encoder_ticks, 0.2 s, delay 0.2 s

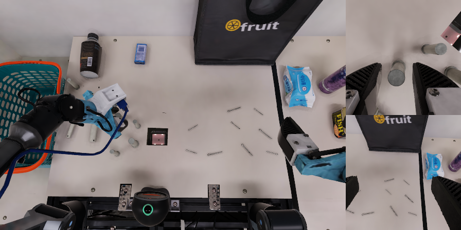R joints 1 40 -68 0 71 0, 199 -282 332, 77 2 -64, 4 -100 2, 96. L joints -15 90 -49 -20 40 53, 294 159 50, 21 -28 -94, -80 -60 0, 39. Camera 107 -24 691, 29 1 -96, 1 -100 -1
2054,2504,1280,2043,2860,2042,96,1873,3067,1488,1821,2506,2649,39

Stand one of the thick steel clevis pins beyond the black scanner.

2054,2504,1280,2043,2860,2042,96,1873,3067,1487,1822,2505,2649,0
